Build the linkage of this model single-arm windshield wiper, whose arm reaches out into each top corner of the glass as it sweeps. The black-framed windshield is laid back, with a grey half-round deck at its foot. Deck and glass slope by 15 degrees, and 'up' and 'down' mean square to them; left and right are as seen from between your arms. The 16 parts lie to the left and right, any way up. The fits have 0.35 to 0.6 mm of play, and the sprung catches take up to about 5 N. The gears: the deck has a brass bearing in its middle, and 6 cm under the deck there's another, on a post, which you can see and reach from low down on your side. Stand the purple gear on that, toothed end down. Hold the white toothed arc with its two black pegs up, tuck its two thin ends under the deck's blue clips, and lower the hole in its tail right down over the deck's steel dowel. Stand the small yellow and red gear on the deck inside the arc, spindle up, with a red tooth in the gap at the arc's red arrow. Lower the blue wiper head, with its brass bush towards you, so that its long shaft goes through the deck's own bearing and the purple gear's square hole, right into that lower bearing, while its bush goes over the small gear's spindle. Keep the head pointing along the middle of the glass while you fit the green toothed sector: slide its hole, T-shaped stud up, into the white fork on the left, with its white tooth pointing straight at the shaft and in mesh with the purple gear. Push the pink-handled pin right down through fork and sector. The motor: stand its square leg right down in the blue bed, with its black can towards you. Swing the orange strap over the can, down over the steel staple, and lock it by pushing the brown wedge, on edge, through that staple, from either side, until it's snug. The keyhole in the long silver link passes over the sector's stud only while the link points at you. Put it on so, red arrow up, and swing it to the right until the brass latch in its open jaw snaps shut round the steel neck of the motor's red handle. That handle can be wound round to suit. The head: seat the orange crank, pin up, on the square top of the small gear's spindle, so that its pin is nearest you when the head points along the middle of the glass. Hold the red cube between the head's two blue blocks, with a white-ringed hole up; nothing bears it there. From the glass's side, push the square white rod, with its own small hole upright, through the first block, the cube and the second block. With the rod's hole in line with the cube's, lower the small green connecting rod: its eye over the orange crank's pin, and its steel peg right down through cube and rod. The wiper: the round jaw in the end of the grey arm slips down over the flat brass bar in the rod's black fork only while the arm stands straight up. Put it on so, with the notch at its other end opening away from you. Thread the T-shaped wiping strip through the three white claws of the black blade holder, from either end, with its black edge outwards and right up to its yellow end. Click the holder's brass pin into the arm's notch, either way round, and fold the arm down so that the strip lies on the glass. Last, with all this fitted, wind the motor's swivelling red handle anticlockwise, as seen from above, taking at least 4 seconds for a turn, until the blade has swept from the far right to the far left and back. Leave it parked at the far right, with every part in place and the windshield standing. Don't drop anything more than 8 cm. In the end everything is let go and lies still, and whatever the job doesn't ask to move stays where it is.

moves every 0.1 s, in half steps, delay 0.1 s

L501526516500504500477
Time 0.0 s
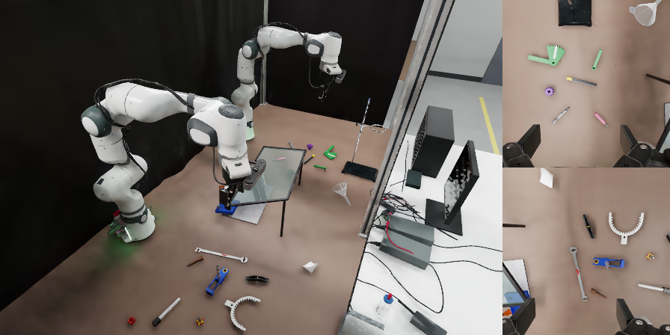C536 R487673433499600506455504411089e379611481 L603668637497600503455502411088e510612707

L503552530500508500477
L504574545498512500477
L502560542498512498492
L497558552498514498500
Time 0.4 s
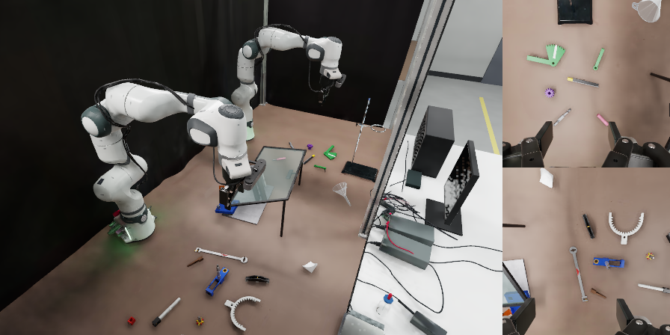C536 R487673433499600506455504411089e379611481 L604675640496600504453502412065e510612707

L491556555496514496500
L489562559496516496500
L487546551496514496500
L485550551496514496500
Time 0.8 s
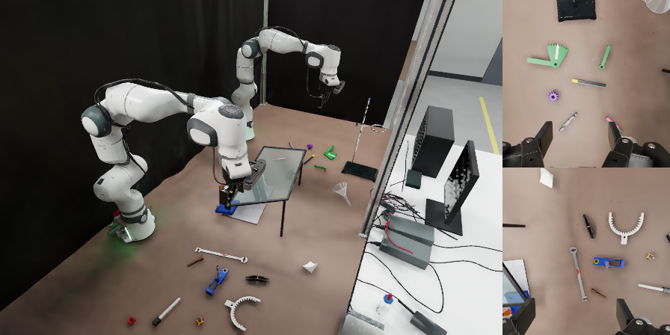C536 R487673433499600506455504411089e379611481 L606686646496600504448502415065e508611709

L487554551494514495500
L489564557494516495500
L490548547496514498500
L489550549496514498500
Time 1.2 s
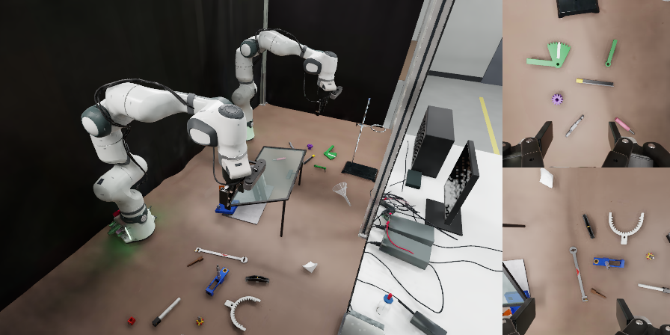C536 R487673433499600506455504411089e379611481 L606696652497600504443501418065e506610711

L489552549494514497500
L491562553494516495500
L490546545494512495500
L490548545496514498500
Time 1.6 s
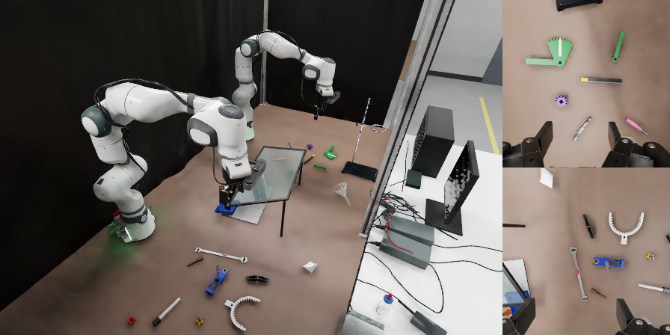C536 R487673433499600506455504411089e379611481 L606706658497600504438501421065e505610712

L490550547496514498500
L491560551494516495500
L492544543494514495500
L494550546496514496500
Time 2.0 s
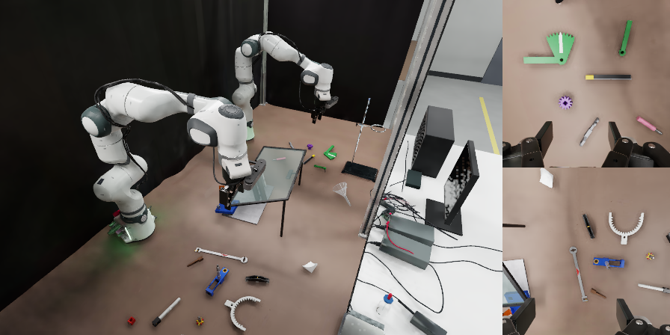C536 R487673433499600506455504411089e379611481 L606716664497600503434501425065e505610713

L494552546496514498500
L496562548496516496500
L498548540496514498500
L500556540496514498500
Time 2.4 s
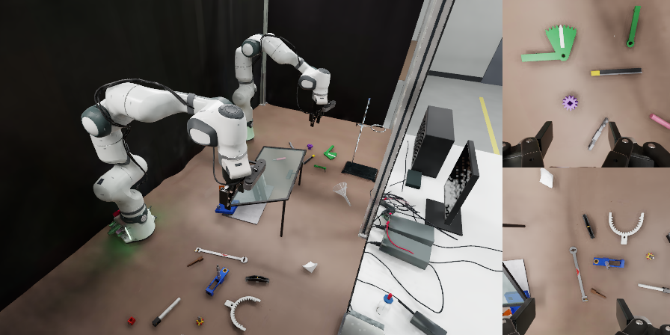C536 R487673433499600506455504411089e379611481 L606725670498600502430500429065e506610714

L504564539496514498500
L506578541496516498500
L505564533496514498500
L505568531498514500500
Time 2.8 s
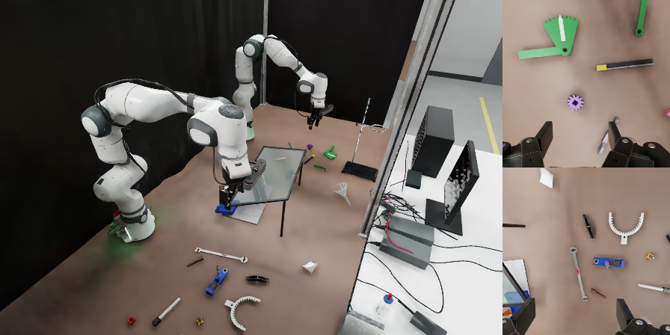C536 R487673433499600506455504411089e379611481 L606734676499600502426500433065e508610714

L507570531498514498500
L507580533496516498500
L505564529496512498500
L504564522498510500500
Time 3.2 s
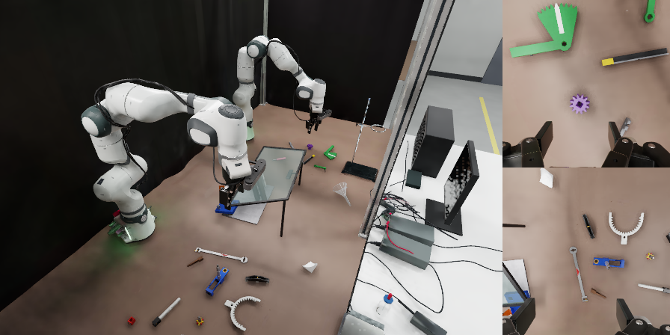C536 R487673433499600506455504411089e379611481 L606745680499600501422500438065e513612713

L505560516498508500500
L507556511498508498500
L505550509496508498500
L505544509498506498500
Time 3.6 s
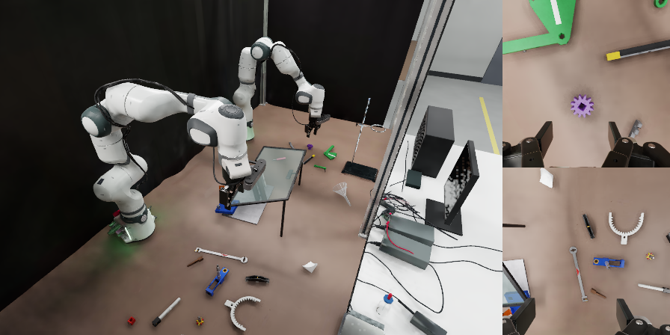C536 R487673433499600506455504411089e379611481 L606754683499600501420500440065e518614712

L503536506
L504528504
L504524504
L504522504
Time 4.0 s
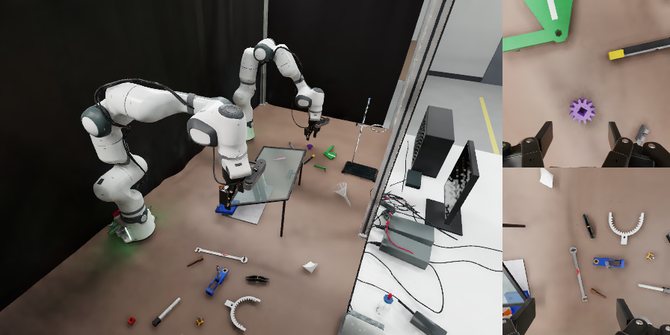C536 R487673433499600506455504411089e379611481 L606759683499600501420500441065e522615710

L504522504
L503522506
L503520506
L503514506
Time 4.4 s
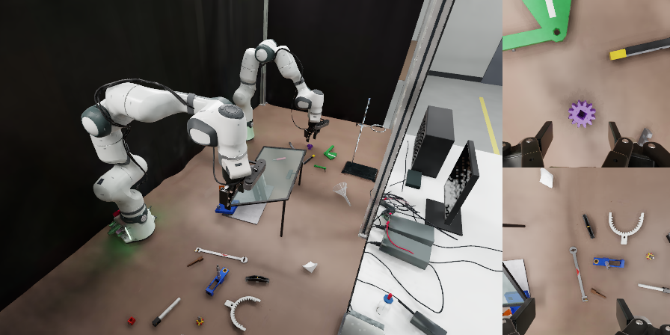C536 R487673433499600506455504411089e379611481 L607762683499600501420500441065e524616710

L503508506
L503502506
L503500506
L504500504
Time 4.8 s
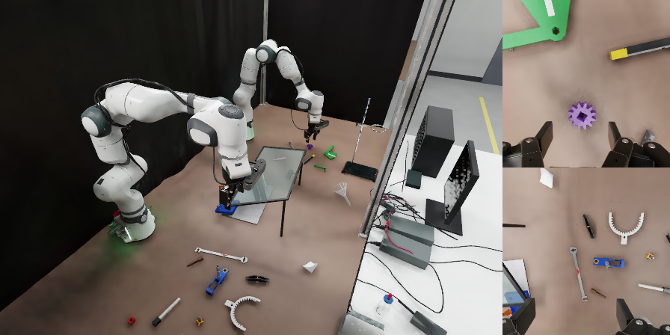C536 R487673433499600506455504411089e379611481 L607763683499600501419500441065e525617709

hold
hold
hold
hold
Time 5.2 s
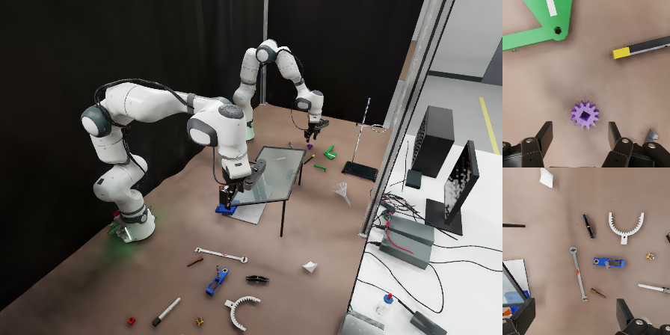C536 R487673433499600506455504411089e379611481 L607764684500600501419501442065e525617710

hold
L496518496
L497532494
L497538494
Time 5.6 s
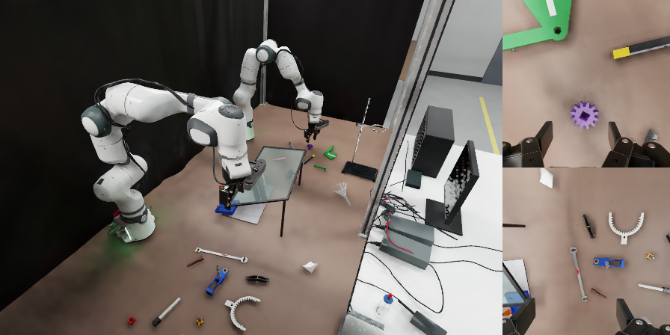C536 R487673433499600506455504411089e379611481 L607764684500600500419501442065e525617709

L497542492498502502500
L499538490
L501532490
L503526490
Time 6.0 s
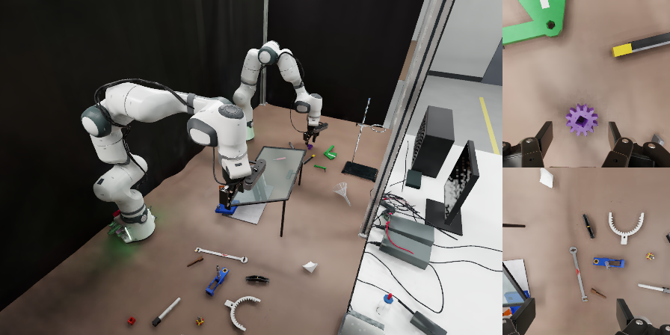C536 R487673433499600506455504411089e379611481 L606770684500600500418500442065e529619708

L503522490
L505518490
L505518490
L505518490
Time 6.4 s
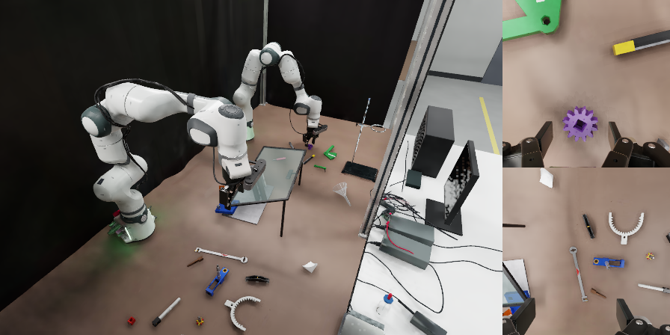C536 R487673433499600506455504411089e379611481 L606773684500600500418500442065e531620708

L505518490
L505512488
L507508489
L507504489
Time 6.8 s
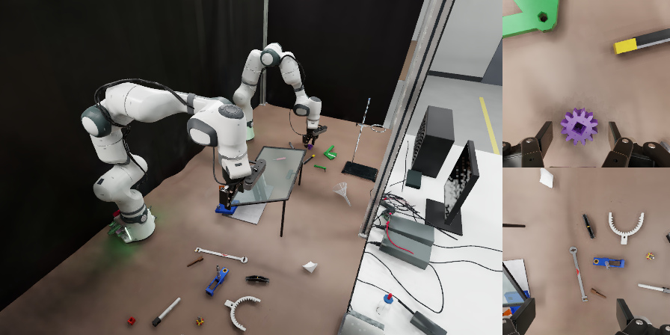C536 R487673433499600506455504411089e379611481 L606775684500600500418500442065e532621707

L507502489
L507502489
L507502491
L505504492
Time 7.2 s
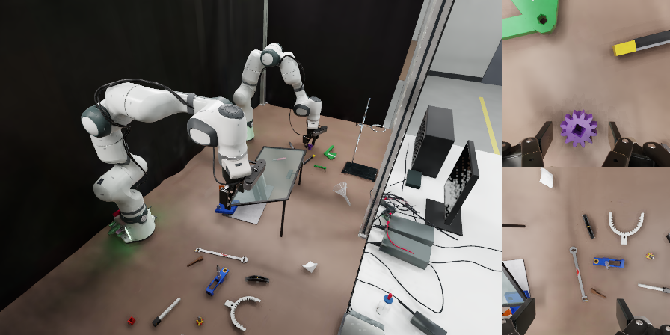C536 R487673433499600506455504411089e379611481 L606775683500600500418500443065e532621707

L502504498
hold
hold
hold
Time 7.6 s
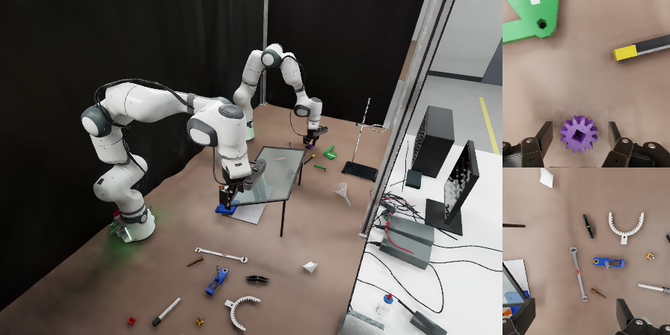C536 R487673433499600506455504411089e379611481 L607776683500600499418500443065e533622707

hold
L498496500
hold
hold
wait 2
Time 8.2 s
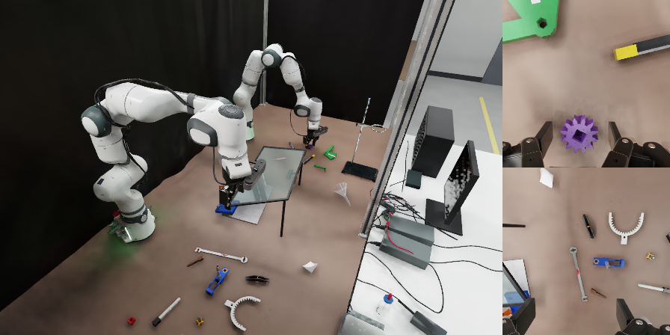C536 R487673433499600506455504411089e379611481 L607776683500600499418499443065e533622707

hold
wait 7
L498496500500500500460
L498498500500500500460
L500496500500500500460
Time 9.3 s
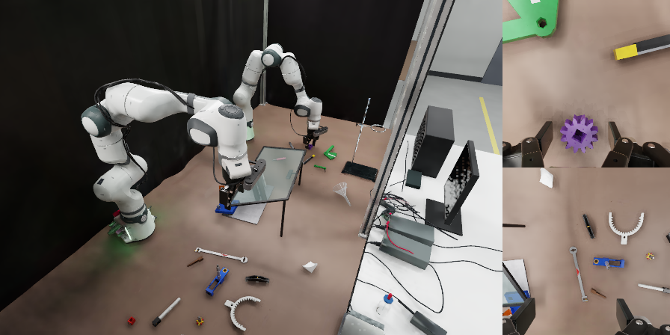C536 R487673433499600506455504411089e379611481 L607776683499600499418499443057e533622707

L500498500500500500460
L498498500500500500460
L498498500500500500460
L498500500500500500460
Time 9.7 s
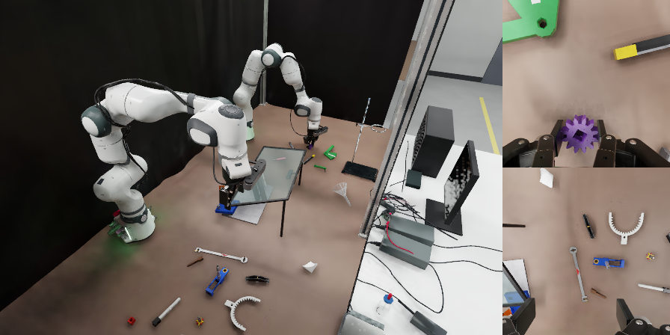C536 R487673433499600506455504411089e379611481 L607775683499600499418499443040e533622707

hold
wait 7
R507498529501492494487 L498480500
R513496559501484488487 L498462498
R518494586504476482487 L496442498
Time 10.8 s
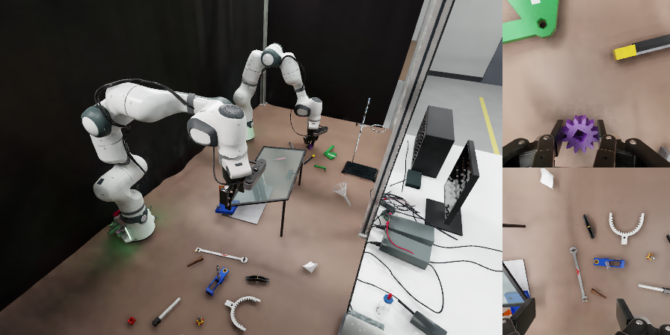C536 R488673434499600505456504410082e379611481 L607775683499600500418499443040e532621707

R510492583503480484500 L498446498
R504488587506478482500 L487440487498498502490
R504488591506476480500 L474440478493496505490
R505488599506474478500 L465436467491496507490
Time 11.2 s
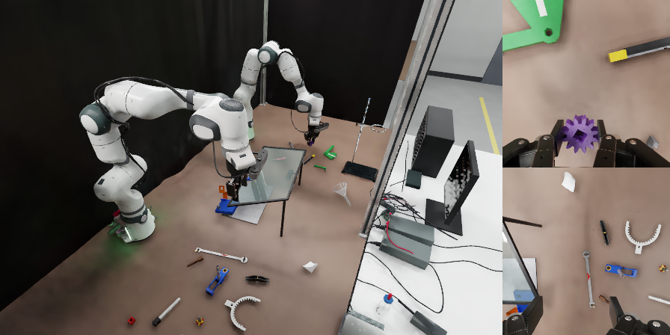C536 R492673445505600506466508406075e376610484 L606767681498600499418498442040e527618709

R501492580506478482500 L470448473493496505490
R502492585506478482500 L467446469491498505490
R506492587506476480500 L461446464489496509490
R509490597506474478500 L454442456489496511490
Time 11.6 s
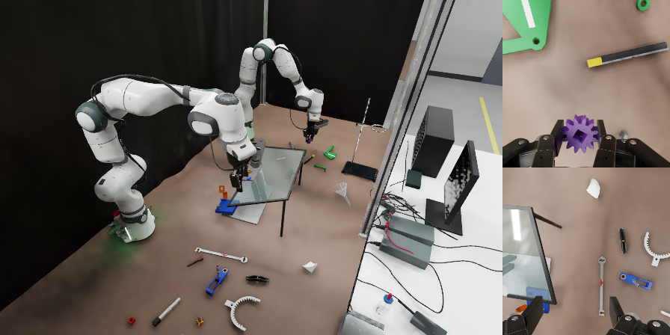C536 R494672457512599509477511403075e371609487 L601758676494600495420492441040e520615710

R505492581506480482500 L463454464491498507490
R502490583504478482500 L463454462491498507490
R504488585506476482500 L460454456489496507490
R509488595506474478500 L453450447487496509490
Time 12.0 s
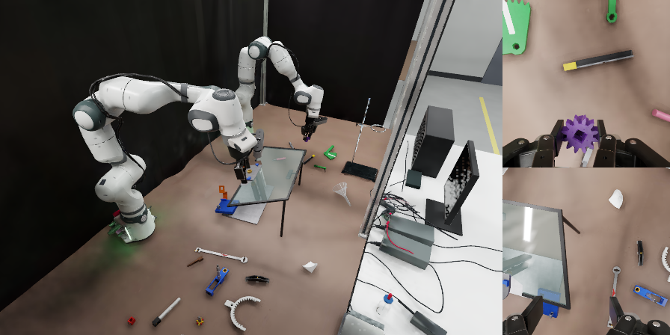C536 R497671469519598512489514402075e367609489 L595751669489599490422485439040e514612711

R505490579506480482500 L464460458489496507490
R503490581506478482500 L460460456489498507490
R504490585506476482500 L458460454489496507490
R507488595506474478500 L453456445489496509490
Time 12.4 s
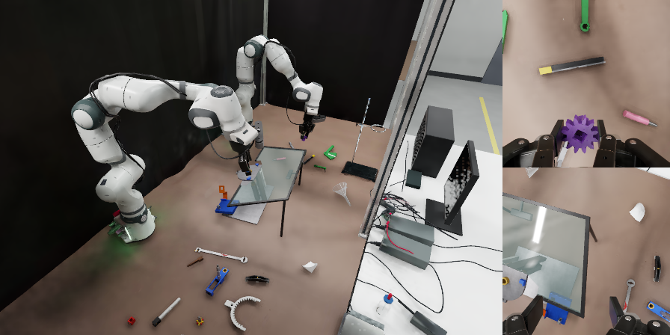C536 R500670481524596516501516401075e364609490 L589745662484597484424477439040e509611712

R503488577504480482500 L462464456491496507490
R501488580504478482500 L462462454491496507490
R500488584506476480500 L460460450491494507490
R503486595506474478500 L453458441489492509490
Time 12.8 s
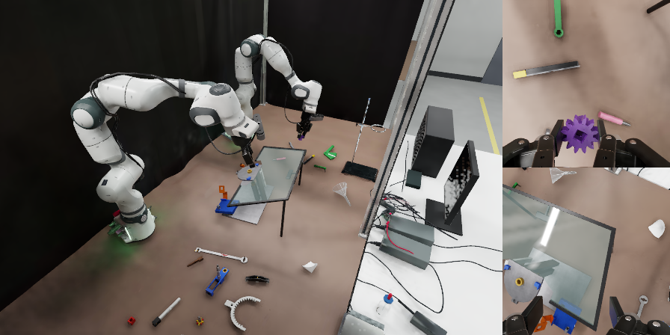C536 R503669493530593520513517402075e362609491 L582739654479595478426470440040e504610712

R499488576506480482500 L464466453491492507490
R497488578506478482500 L462464452493490507490
R498488582506476480500 L458464450493490507490
R500486592506474478500 L453460441491488509490
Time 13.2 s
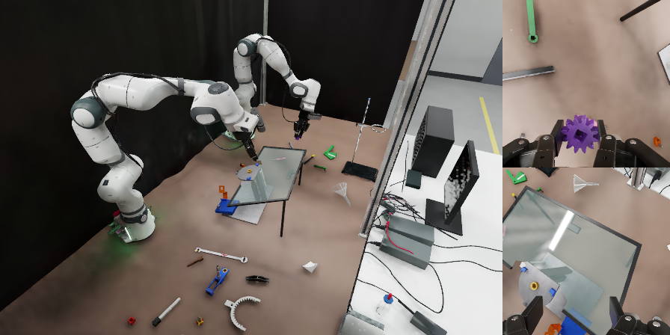C536 R505669505535590525525517405075e361609492 L575734646475593473428463441040e501609713

R497488574504480482500 L464466455493490507490
R493490578504478482500 L462466454493490507490
R492488582506476480500 L458464450493490509490
R492488592506472478500 L453460441491488511490
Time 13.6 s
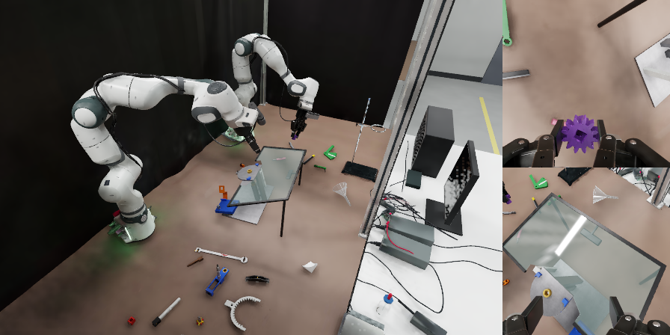C536 R506668517539587531537516408075e360609492 L568728638471590468431457442040e497609714

R491490574506478482500 L464468455493490507490
R487490577506478482500 L462466452493490507490
R487490581506476480500 L458462450493490509490
R486490591506474478500 L453458441491488511490
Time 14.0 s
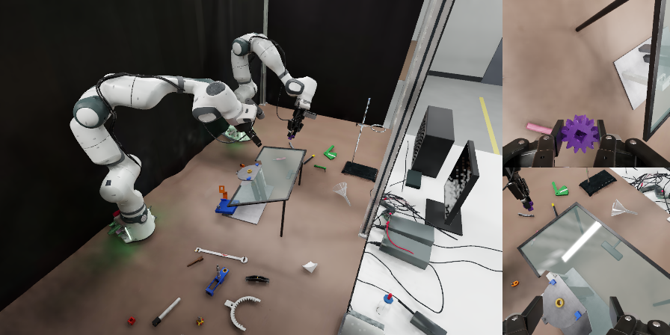C536 R507667529542583537549514414075e360609493 L561723630467587463435451443040e494608714

R485492573504478482500 L464466455493490509490
R481496575504478482500 L462466452493490509490
R479498578506476480500 L458464450493488509490
R478498588506472478500 L453458441493488511490
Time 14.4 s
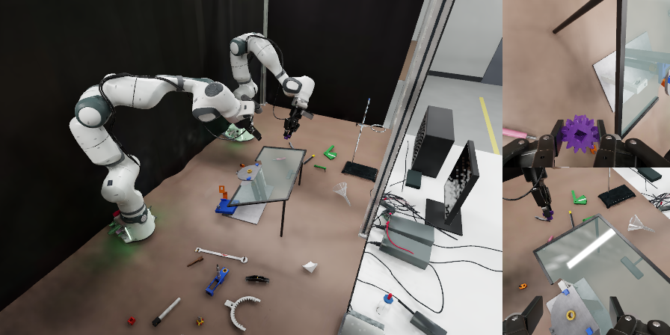C536 R506667542544579543560511421075e360609493 L554718622464583457439444444040e491608715

R480500568506480482500 L464466455495490510490
R476504568504480482500 L462464454495490510490
R473508572506478480500 L460462450493490511490
R470510584506472478500 L453456441491488511490
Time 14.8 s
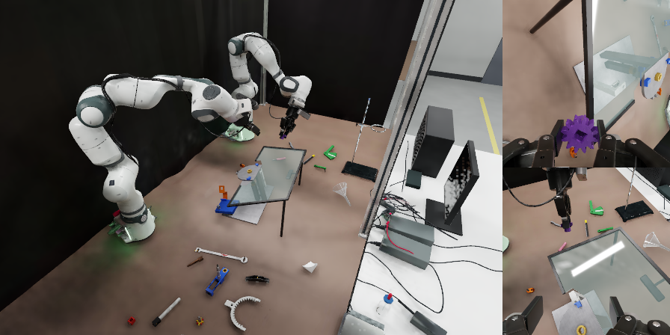C536 R504668553545574550569507428075e359609493 L546713614461579453443439445040e489608716

R474508566504478482500 L464466453493490509490
R484514561503484484500 L462462452493490509490
R495520558503486486500 L460460450493490511490
R500528564503486488500 L453456443493488511490
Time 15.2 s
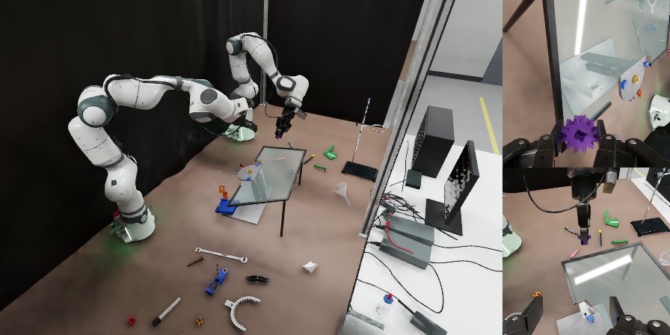C536 R500670564545570556577502436075e359609493 L539708607458574448447433448040e487608716

R503524551503488490500 L464464455495490510490
R514528543503494494500 L462462452495490510490
R523528538502496496500 L461458448493488511490
R530528541 L453454441491488511490
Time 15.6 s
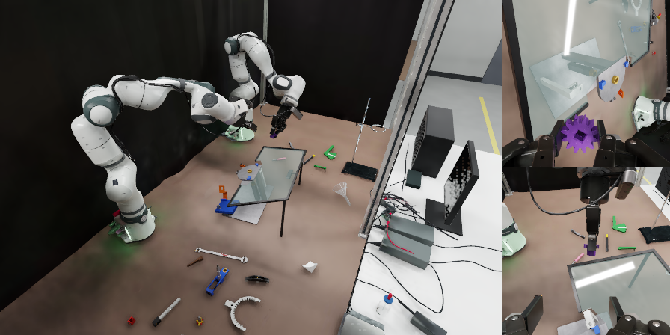C536 R500675570544568558580499440076e363609494 L531703600455569444452428450040e485608717

R527518537 L466464453493490509490
R524506528504498496500 L466464453495488508490
R516496520504500496500 L463460448493488509490
R513488513504500496500 L457458444493488509490
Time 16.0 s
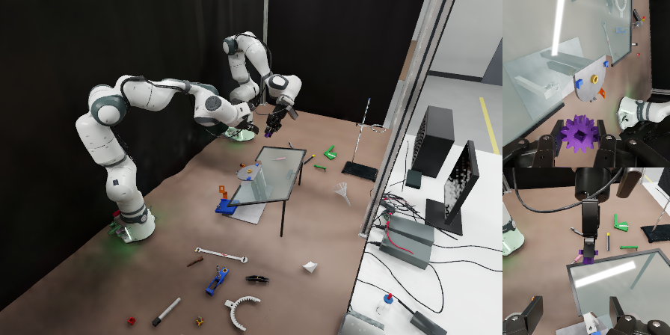C536 R502680574544569558580499441076e367609495 L522698593452564440456423453040e483608718

R507486513504500496500 L466464453495488508490
R507486513504498496500 L472466457495488508490
R505490511 L479468462495488508490
R505496507 L483470464497490508490
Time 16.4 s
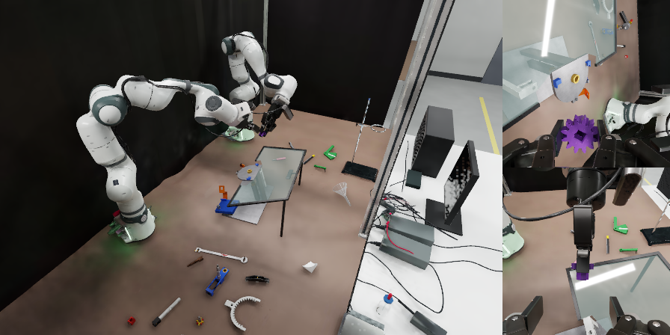C536 R503679575545567559581499441076e368609496 L515693587451560436460420456040e481608719

R504500502 L487474467497490506490
L491478469499490506490
L494480473500490504490
L496482476500492504490
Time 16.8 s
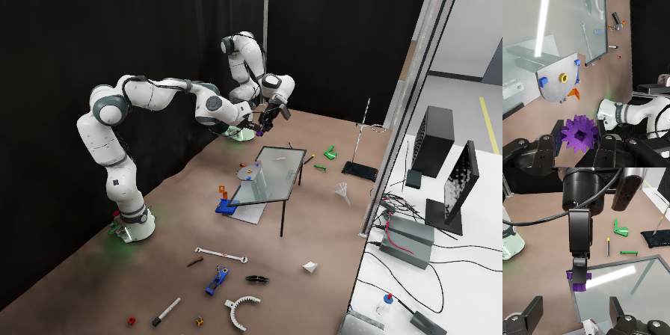C536 R503678575545567560581499441076e368609496 L511691584450557434463418457040e480608720

L498482476500492504490
L498482476500490504490
L498482476500490504490
L502484480500492504490
